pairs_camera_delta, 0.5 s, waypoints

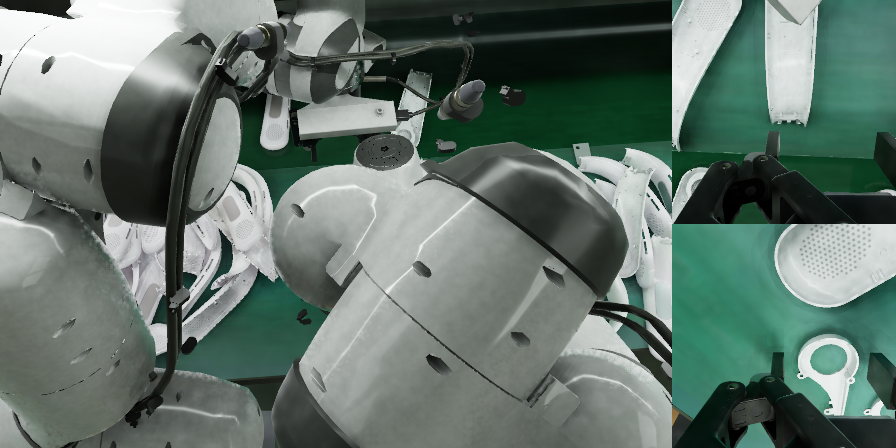R 108 100 990, 15 54 83, 57 -73 37, 65. L 3 -115 989, 3 56 83, -99 10 -3, 73. Camera 939, -2 -47 -88

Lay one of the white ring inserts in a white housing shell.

R: position x=-1 y=-2 z=+1 rotation rx=+0.2 ry=+0.1 rz=-0.1 grip=+1 | L: position x=+0 y=+0 z=+0 rotation rx=+0.1 ry=+0.0 rz=-0.1 grip=+1
